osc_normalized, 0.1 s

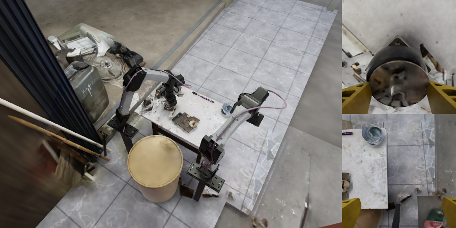R 274 -354 320, 47 0 -88, -1 -100 -1, 94. L 323 145 55, -1 0 -100, -50 -87 0, 61. Camera -443 -361 1172, 50 32 -81, 54 -84 0

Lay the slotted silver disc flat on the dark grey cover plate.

[0.000, 0.000, 0.000, 0.000, 0.000, 0.000, -1.00, -0.003, 0.001, 0.047, 0.000, 0.000, 0.000, -0.09]
